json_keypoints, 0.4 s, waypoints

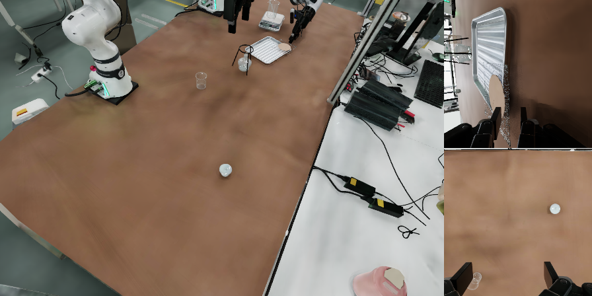R 588 -476 497, 10 -1 -99, 1 -100 1, 88. L 605 410 29, -12 -84 -53, 7 52 -85, 28. Camera 858 -1137 869, -22 53 -82, 88 47 7
{"right": {"points": [575.7, -474.9, 616.7, 587.6, -422.3, 496.7, 588.4, -530.1, 498.0]}, "left": {"points": [619.2, 510.7, 92.6, 606.6, 422.2, 9.0, 603.1, 397.2, 49.7]}}

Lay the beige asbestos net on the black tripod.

{"right": {"points": [575.7, -474.9, 616.8, 587.6, -422.4, 496.8, 588.4, -530.0, 498.1]}, "left": {"points": [613.7, 477.3, 87.6, 600.9, 388.8, 4.1, 597.5, 363.8, 44.7]}}
